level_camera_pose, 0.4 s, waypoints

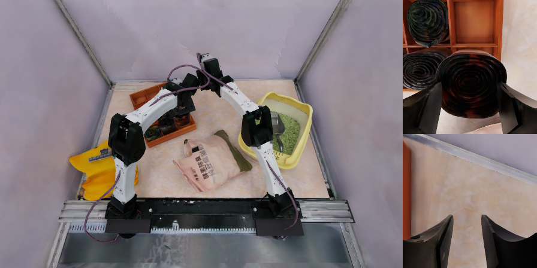R -8 743 737, -30 55 78, 93 -1 36, 39. L -128 744 551, -25 82 52, 92 3 39, 66. Camera 874, -3 87 50, 100 4 0
R498686434470555578593499536039 L468686388475582552592503539066

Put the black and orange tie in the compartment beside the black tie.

R498686434470555578593500536039 L470688389474579555591501541024
